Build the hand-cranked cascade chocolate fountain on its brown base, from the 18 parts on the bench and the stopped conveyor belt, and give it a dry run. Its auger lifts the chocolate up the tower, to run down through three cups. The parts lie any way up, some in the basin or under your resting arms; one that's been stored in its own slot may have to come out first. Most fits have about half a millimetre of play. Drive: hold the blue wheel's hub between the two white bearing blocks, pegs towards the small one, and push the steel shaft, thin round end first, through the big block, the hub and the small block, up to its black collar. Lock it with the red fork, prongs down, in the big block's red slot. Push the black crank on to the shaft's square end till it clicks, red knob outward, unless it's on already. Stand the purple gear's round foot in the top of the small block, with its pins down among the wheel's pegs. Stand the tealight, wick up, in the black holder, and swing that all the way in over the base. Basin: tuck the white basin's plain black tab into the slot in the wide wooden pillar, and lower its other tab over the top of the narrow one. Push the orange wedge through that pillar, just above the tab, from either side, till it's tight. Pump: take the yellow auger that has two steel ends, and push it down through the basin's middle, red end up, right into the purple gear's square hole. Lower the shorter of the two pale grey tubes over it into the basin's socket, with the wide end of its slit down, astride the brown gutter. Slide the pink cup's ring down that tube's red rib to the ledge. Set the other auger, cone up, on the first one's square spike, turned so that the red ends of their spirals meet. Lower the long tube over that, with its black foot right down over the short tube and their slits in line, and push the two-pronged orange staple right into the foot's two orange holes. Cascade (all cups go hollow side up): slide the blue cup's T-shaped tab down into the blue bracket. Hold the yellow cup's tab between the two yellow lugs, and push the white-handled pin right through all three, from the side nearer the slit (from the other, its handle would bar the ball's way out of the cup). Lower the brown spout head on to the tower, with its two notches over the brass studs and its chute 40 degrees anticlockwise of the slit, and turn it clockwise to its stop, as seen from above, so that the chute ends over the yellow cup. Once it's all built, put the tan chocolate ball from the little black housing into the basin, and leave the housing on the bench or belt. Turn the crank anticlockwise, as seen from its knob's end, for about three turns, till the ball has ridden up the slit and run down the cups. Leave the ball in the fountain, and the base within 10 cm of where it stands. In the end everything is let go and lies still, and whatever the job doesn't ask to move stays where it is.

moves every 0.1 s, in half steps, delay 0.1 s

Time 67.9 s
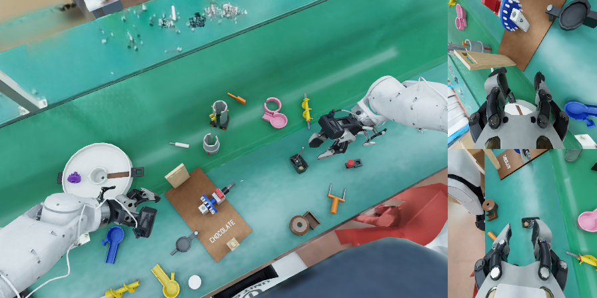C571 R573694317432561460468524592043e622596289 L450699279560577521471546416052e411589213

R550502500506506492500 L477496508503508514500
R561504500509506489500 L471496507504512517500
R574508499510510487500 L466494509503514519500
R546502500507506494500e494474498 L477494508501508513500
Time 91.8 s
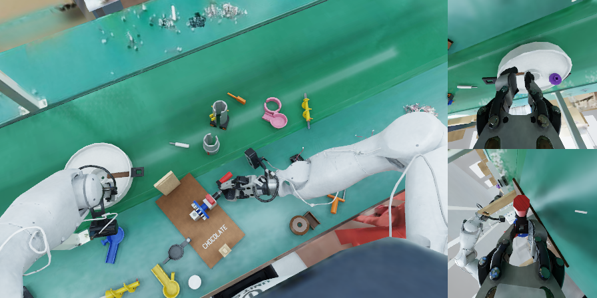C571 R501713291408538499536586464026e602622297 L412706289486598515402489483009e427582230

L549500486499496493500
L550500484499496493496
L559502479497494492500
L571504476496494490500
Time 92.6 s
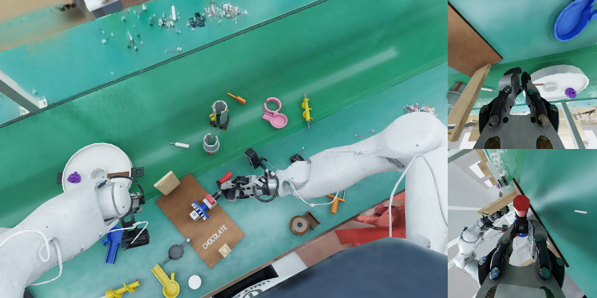C571 R501713291408538499536586464026e602622297 L435708281495599510403498477000e428580230

L551508482499496491500
L550508480497496492500
L558510477497494492500
L572512474496494490500
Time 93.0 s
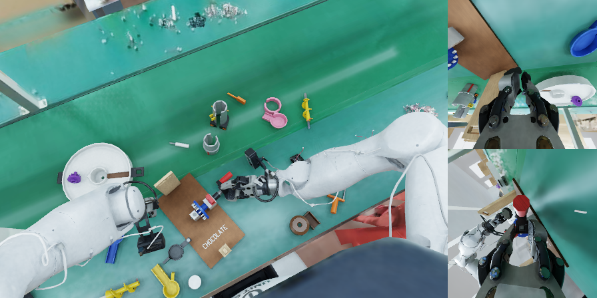C571 R501713291408538499536586464026e602622297 L446709277501600509404503473000e427581230

L552508481497496492500
L546514483497498492500
L549518482496496494500
L550520480496496494500
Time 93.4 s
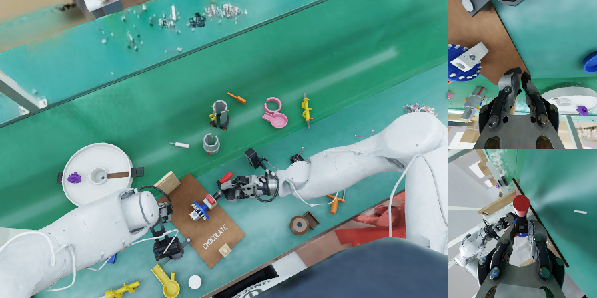C571 R501713291408538499536586464026e602622297 L457712273506600507405508470000e427584231

L541516485498498495500
L530512487500498496500
L518516493
L506520496
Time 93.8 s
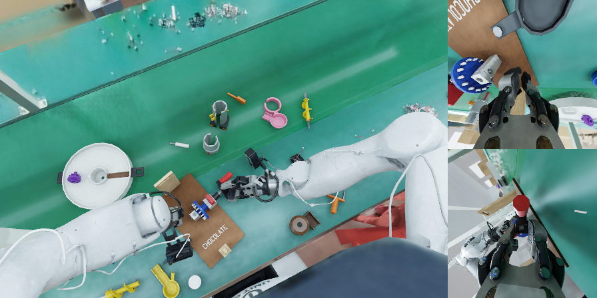C571 R501713291408538499536586464026e602622297 L464715270509599506406511468000e428588232

L503520499
L502518501
L500516500
L500516500
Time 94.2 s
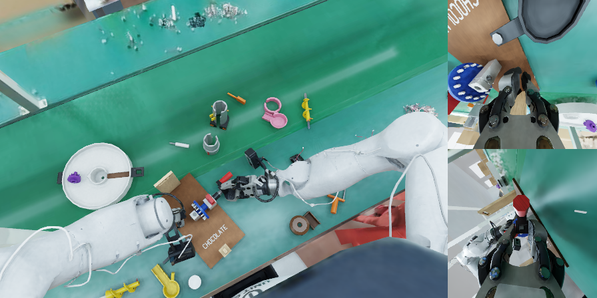C571 R501713291408538499536586464026e602622297 L465719270510599506406511468000e428590233

L498516499
L499512497
L498506499
hold
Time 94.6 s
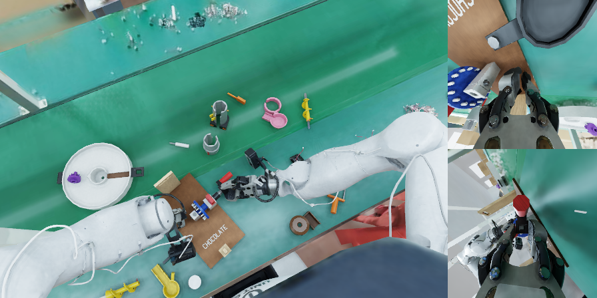C571 R501713291408538499536586464026e602622297 L465721270510599506406511468000e429592234

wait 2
L498504499
L498510499
L500512500
L500512500
L500510500
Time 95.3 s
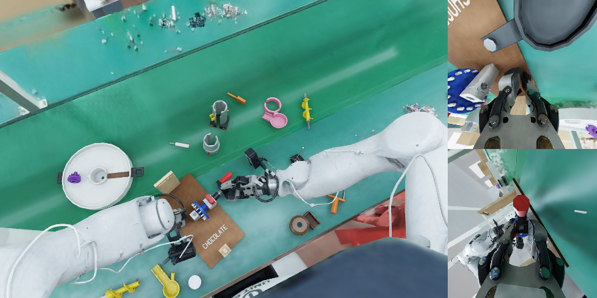C571 R501713291408538499536586464026e602622297 L465723270510599506406511468000e429593234

L498510499
L498508499
L498500499
L498494499
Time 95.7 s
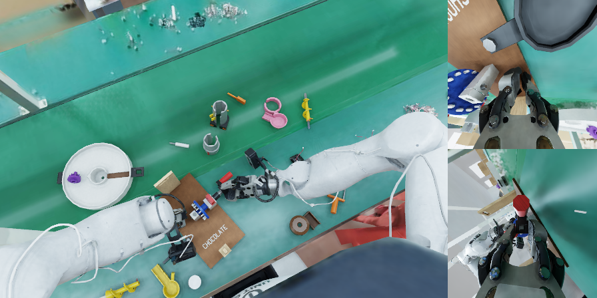C571 R501713291408538499536586464026e602622297 L465723270510599506406511468000e429593234

L498492499
L498494499
L497500501
L497504501
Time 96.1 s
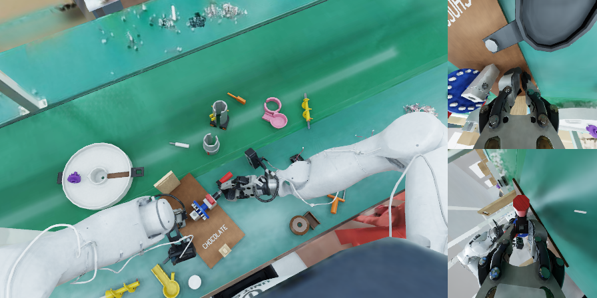C571 R501713291408538499536586464026e602622297 L465722270510599506406511468000e429593234

L497506501
L498510499
L498510499
L498510499e499494497
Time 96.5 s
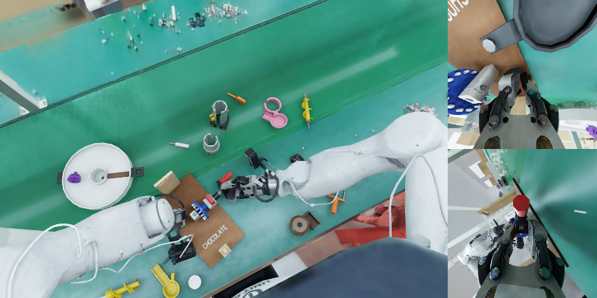C571 R501713291408538499536586464026e602622297 L465723270510599506406511468000e429593234

L498506499e497494497
L500500500e497494497
Le497494497
hold
R497500497500500500490
R495498496500498500490
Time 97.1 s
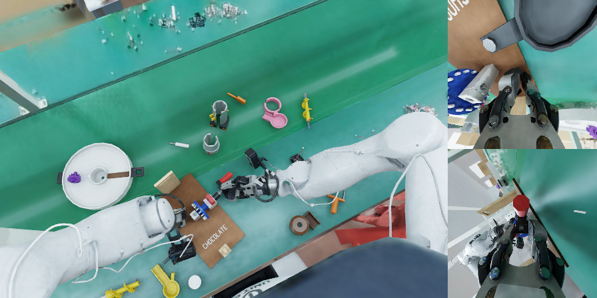C571 R501714291408539499536586464025e602622297 L465723270510599506406511468000e429593234

R494498493
R492498492
R491498492
R491498492
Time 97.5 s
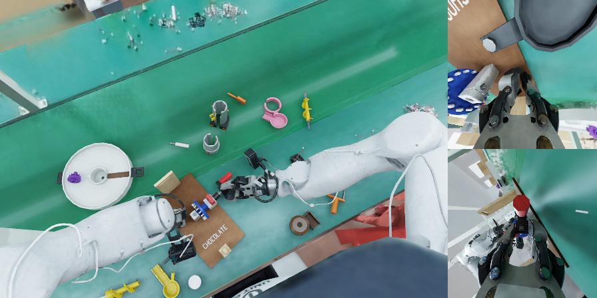C571 R501714291408539499537586464025e601622297 L465723270510599506406511468000e429593234

R492498492
R496498494
R497498497
R497498497
